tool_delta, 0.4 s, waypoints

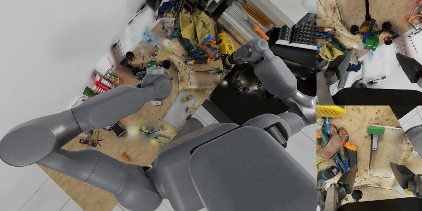R 360 978 357, -24 97 9, 24 15 -96, 70. L -28 775 251, -7 90 43, -99 -3 -10, 87. Camera 1094, 0 99 12, 100 0 0

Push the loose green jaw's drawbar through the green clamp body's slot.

R573514541486507519501 L500500500500500500501
